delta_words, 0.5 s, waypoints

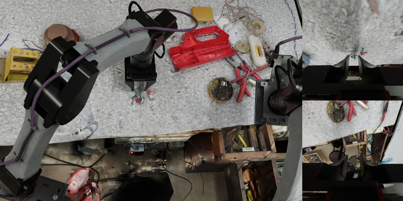R 368 667 222, 16 94 31, 99 -15 -7, 39. L 67 813 355, 2 100 3, 100 -2 5, 31. Camera 843, 12 93 35, 99 -13 0

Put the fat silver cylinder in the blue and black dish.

R up 3 tipaway 0 open 1 L left 2 down 20 near 1 tipnear 3 tipleft 2 close 5
